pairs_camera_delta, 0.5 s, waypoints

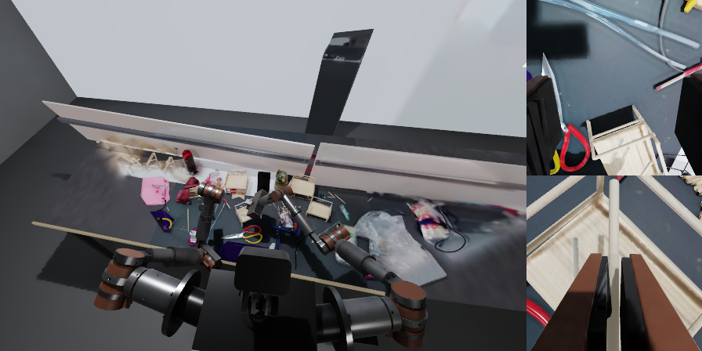R -83 187 1301, -51 31 80, 32 -79 52, 4. L -271 184 1174, -7 46 89, -17 -88 44, 46. Camera 1259, 3 -63 -78

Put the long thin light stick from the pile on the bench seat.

R: position x=-1 y=+9 z=+14 grip=-4 | L: position x=+0 y=+0 z=-1 rotation rx=-0.1 ry=-0.3 rz=+0.2 grip=-1
